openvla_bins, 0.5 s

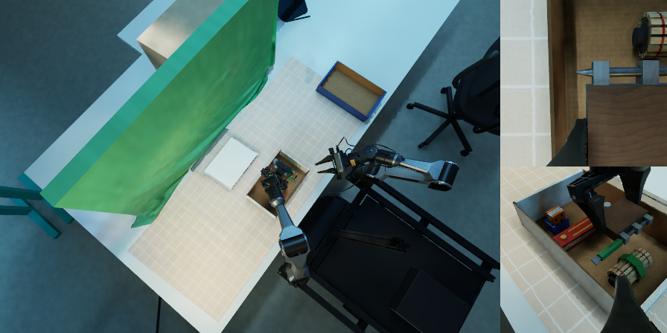R 317 6 1076, -86 27 44, -19 -96 22, 32. L 126 52 1165, 19 -8 98, 79 61 -10, 78. Camera 1218, 0 -21 -98

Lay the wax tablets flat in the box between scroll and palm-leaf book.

128 128 128 128 128 128 82 128 127 129 129 128 129 95
